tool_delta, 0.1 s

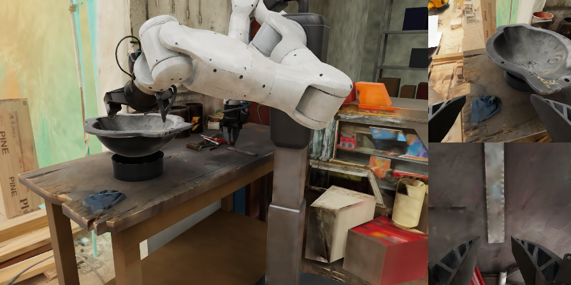R 70 374 1282, 0 100 0, -65 0 -76, 35. L -200 153 741, -46 57 68, 83 0 56, 80. Camera 416, 0 29 96, 100 0 0

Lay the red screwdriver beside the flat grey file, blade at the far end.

R500500500500500500502
